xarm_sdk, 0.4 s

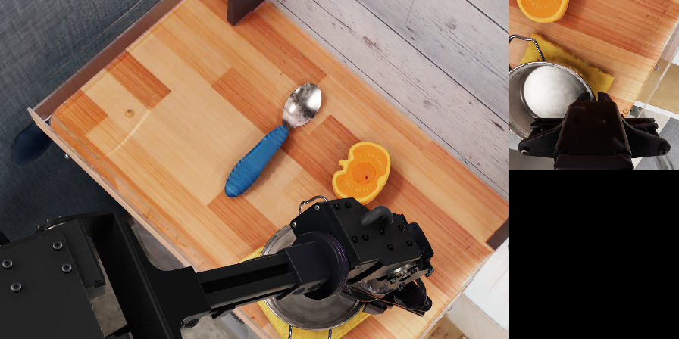R 270 -103 41, 1 -1 -100, 35 -94 2, 8. Camera 99 -138 771, 24 24 -94, 70 -72 0
arm.set_servo_cartesian([269.7, -103.2, 41.1, 179.0, -0.3, 20.4])
arm.set_gripper_position(130)

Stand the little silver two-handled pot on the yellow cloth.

arm.set_servo_cartesian([269.6, -102.5, 37.1, 179.6, 0.0, 19.8])
arm.set_gripper_position(0)
